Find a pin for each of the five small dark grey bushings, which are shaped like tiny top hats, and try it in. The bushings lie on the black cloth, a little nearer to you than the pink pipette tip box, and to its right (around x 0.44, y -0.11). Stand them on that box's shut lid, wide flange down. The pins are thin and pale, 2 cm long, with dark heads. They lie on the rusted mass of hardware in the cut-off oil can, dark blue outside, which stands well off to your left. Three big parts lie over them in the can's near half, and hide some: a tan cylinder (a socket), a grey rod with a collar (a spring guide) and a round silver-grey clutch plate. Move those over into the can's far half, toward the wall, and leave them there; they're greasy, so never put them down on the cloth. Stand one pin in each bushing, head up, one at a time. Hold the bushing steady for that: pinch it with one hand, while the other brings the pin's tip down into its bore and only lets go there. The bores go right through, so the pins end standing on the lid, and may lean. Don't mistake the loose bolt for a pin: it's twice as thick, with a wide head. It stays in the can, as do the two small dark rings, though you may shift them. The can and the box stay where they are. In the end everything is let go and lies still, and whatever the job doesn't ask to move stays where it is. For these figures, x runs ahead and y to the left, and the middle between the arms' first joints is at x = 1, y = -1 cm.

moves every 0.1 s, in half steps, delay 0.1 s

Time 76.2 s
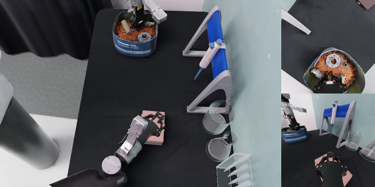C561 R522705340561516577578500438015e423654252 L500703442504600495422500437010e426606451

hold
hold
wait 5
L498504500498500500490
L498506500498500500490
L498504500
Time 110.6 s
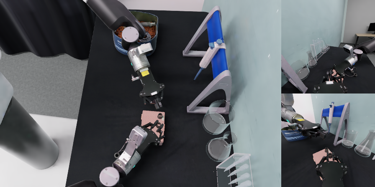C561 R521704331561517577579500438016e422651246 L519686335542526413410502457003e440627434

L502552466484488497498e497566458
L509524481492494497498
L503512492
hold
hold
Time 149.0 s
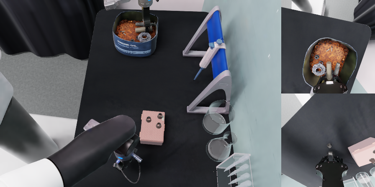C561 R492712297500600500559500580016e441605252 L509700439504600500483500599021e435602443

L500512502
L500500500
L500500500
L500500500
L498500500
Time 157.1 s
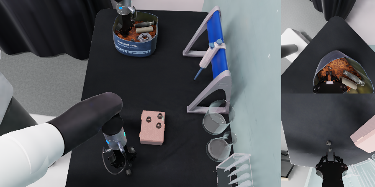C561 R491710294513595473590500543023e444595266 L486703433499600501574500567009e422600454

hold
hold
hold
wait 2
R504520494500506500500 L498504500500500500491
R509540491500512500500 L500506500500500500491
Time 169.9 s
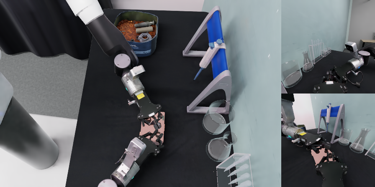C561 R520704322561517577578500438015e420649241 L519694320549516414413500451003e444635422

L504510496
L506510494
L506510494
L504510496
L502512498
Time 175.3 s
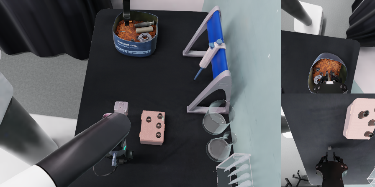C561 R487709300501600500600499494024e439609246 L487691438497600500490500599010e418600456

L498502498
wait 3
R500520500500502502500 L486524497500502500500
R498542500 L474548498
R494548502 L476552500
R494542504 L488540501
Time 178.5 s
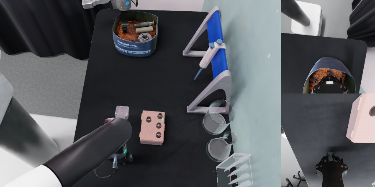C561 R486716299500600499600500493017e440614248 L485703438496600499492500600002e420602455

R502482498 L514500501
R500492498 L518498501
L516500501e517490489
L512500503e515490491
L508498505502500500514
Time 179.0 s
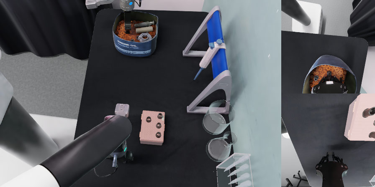C561 R487713299500600500600500493017e439611247 L488704437496600499492501600002e423602453

L506498502502500498509
L502498500500500498506
hold
hold
hold
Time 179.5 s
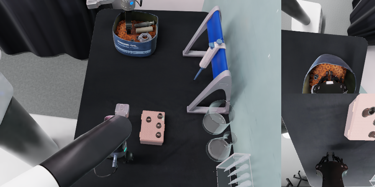C561 R487713299500600500600500493017e439611247 L489703438497600499492501600010e424601452

L494502502
L490502501
L486500501
L484500501
L484502499
L486502497
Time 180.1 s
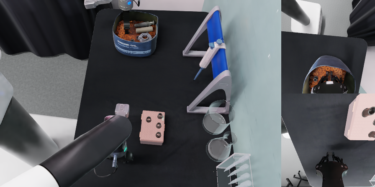C561 R487712299500600500600500493017e439611247 L487703438497600499492500600010e422601454

L490502497
L494502500
L496502500
L496502500
L496502500
L496502500
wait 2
R498500500500476500490 L496500498
R496500500500452500490 L494500498
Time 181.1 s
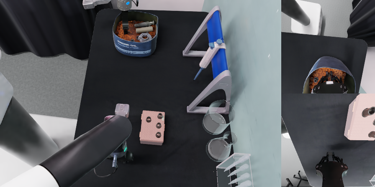C561 R487712299500600500600500496017e439611247 L485703438497600499492500600010e420601454

R494500498500440498490 L494502498
R494500500500440498490 L494504500
R492502497498442500490 L496504500500500502491
R494502498498442500490 L496506500500502502491
R494502502498440500490 L498504498
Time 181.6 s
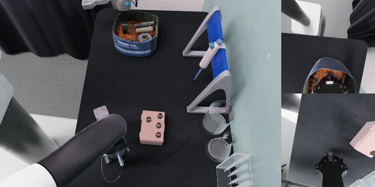C561 R485713300500600501589499545017e440606248 L484704438497600499492500600004e420601455

R494500500498442500490
R494502500498444500490 L500486498
R494504500500444500490 L500470498
R496506502500446498490 L504444498
R496508500500450498490 L506428498
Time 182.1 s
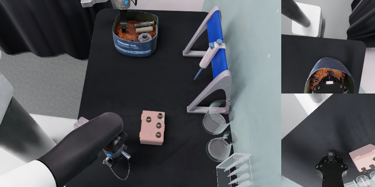C561 R484713299500600500555500584017e440603249 L483700437495600499493500600003e419600455

R496518502500464500490e502514502 L510452499
R496528502498476500490e502524504 L510480499
R494532504500488502490 L504496500
R496528504 L504496500
R500518502500500500506 L504496500
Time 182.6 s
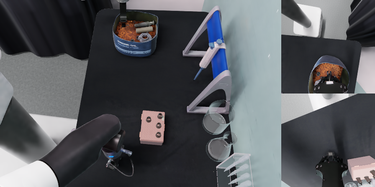C561 R483718299500600500534500594017e441606250 L484693437496600499493500600003e417599456

R498512502 L504496500
R498506502500498500514 L504496500
R500504502500498500511
R500504502500498500508
R498504502
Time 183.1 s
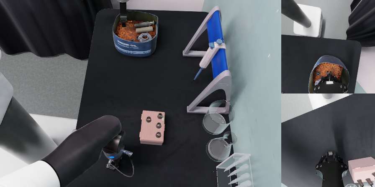C561 R483719299500600500534500594027e441607250 L484693437496600499493501600003e417599456

hold
hold
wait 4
R500468500500506500500
R502438500500512498500
R510444503499530492500
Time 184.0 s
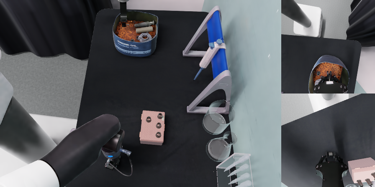C561 R482716300500600500535500594027e441606250 L484693437496600499493501600003e417599456

R508470503497544490500
R500488504495548492500
R504490504494550494500
R501494508494552494500
R499498508492552493500
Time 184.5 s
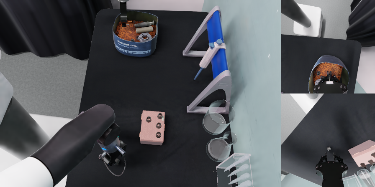C561 R484710300507600494569499572027e440603249 L484693437496600499493501600003e417599456

R497500508492552495500
R499498510492552495500
R501498508492552497500
R499500510492552497500
R499500508490552497500
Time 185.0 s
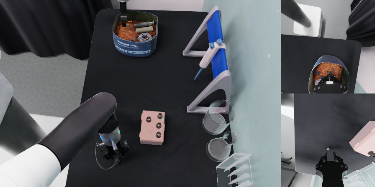C561 R484710301506598483595499532027e443607255 L484693437496600499493501600003e417599456

R499500510490552499500
R501500510490554501500
R499502510492554501500
R499502510492554501495
R499500510492554503495e510460583
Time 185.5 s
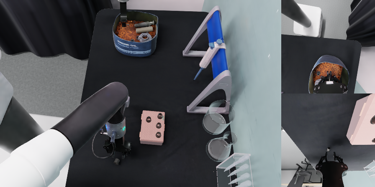C561 R484710303496596474599500484027e445611265 L484693437496600499493501600003e417599456

R508496503492530499500
R517490493492512495500e504472534
R511492493
R504496496
R502496498
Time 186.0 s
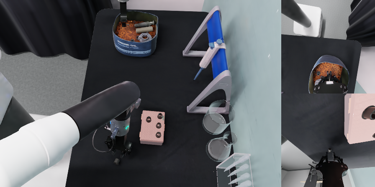C561 R484711304490595471594500467023e446607273 L484693437496600499493501600003e417599456

hold
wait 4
R495520490512504495500
R491542479527506492500
R484550477520506497500
R485542489508504501500
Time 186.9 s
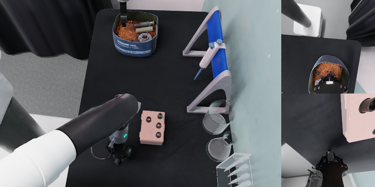C561 R485715301494598480594498465023e445609265 L484693437496600499493501600003e417599456

R490530501e501504510
R494524498e503494514
R504512494
R502508498
R500506500
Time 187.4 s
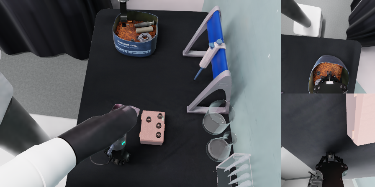C561 R483720300494598482593499464023e445612263 L484693437496600499493501600003e417599456

R498508500
R498506500e503488512
R498504500e503488512
hold
hold
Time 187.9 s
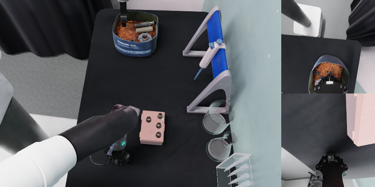C561 R483721300494598483593499464022e445610264 L484693437496600499493501600003e417599456

R496502500
R496502500
R496502500
R496502500
R496502500500500502478
R496502500500500502478
R500500502500500500485
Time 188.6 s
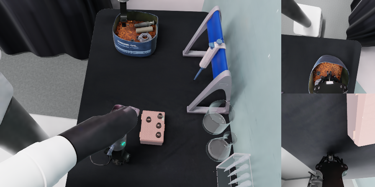C561 R483721300494598482593500464015e445610264 L484693437496600499493501600003e417599456

R500500502500500500485
R500500502500500500485
hold
hold
R500490500
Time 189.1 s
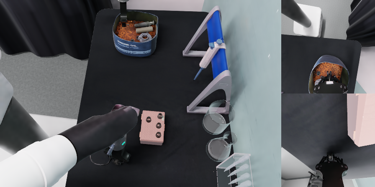C561 R483721300493598482593500464015e445610264 L484693437496600499493501600003e417599456

R500480500
R504462498
R504452498
R506466498e500464500
R504486498e500478504
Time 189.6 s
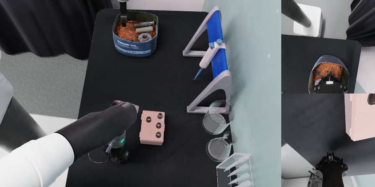C561 R482715301493598483593500464015e445606264 L484693437496600499493501600003e417598456

R504496494
R502496498
R502496500
R504496500
hold
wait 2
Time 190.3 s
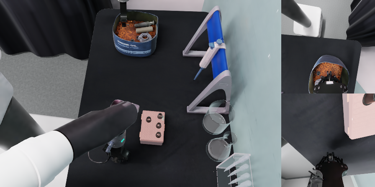C561 R483714300493598482593500464015e444604262 L484693437496600499493501600003e417598456

hold
R513484513523504492490 L501480492500476500498
R526468526545508481490 L503460484500454500498
R535458522556512478490 L506462474500448506498
R530458526556512478490e453500395 L506478468497450512498
R528464526554512476490e448512404 L508486466495450516498
R529466522552512476490 L508490466493448516498e529500484
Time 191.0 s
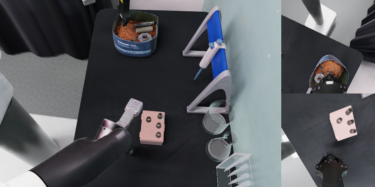C561 R491706308511597522591499458015e437604242 L485686431491599494454501589003e419594454

R527474522552512476490 L508492466491448515498e523506488
R527480522552512476490 L507494462487448515498
R523488522552512474490 L509494461487448513498
R525492522550514473490 L509494457485450513498
R523500522548512473490 L510496449481454513498
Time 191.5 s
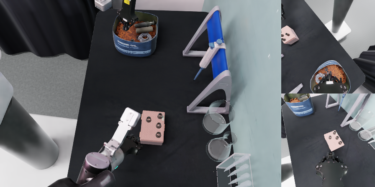C561 R499697316537570561586499449015e425613227 L487683421485596478418501557003e424594451

R525500522548512471490 L512498445479454511498
R525506518546512471490e480584505 L512500437477456510498
R523510520546512471490e487590521 L513500431475458510498
R520518523540510475490 L513504423471462508498
R518528525531508480490 L514506417470466506498
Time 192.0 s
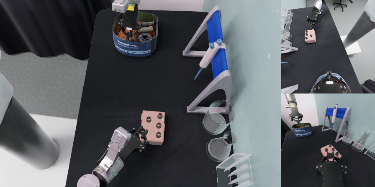C561 R507694322558526577580499440015e421631228 L491682405491588453402501521003e425597451

R518540525517504489490 L512508407468468506498
R514552525506500496490 L515510399466470504498
R509538515 L515512395464472502498
R502524506 L515514393464474502498
R498514500 L514514389462476499498
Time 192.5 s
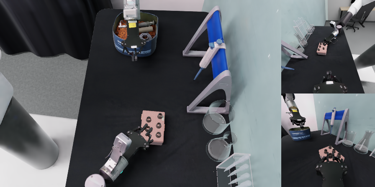C561 R511703327561512578579500438015e423643238 L498682380507568427400501491003e426602451

R498510502 L514514389462474497498
R498508502 L512518391464474496498e513552489
R498506502 L510518388464476494498e517558481
R498504500 L508520386464476492498
R496502502 L508524388466476492498
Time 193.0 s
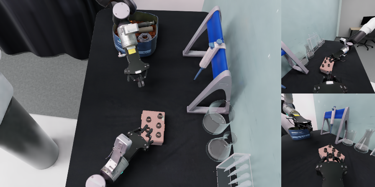C561 R512704327561512578579500438015e423644239 L505683353531540414406502467003e431613446

R496502502 L504532388468478492498
R496502502 L506540390471478490498
L506542412480486495498
L505540434490494499498
L508522470e504534474
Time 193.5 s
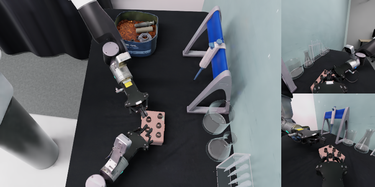C561 R511704327561512578579500438015e423644239 L508690328548516414413501451003e439628434

L501512490e496520494
L500506502
L500504502
L500504502
L500504502
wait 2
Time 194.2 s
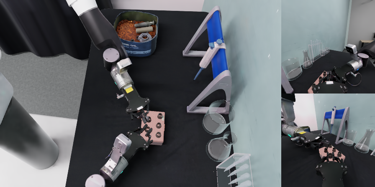C561 R511704327561512578579500438015e423644239 L509692326549515414413500450003e440632431

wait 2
R500504498
R500508498
R500510500
R500500500
R500500500500500500490
R500498500
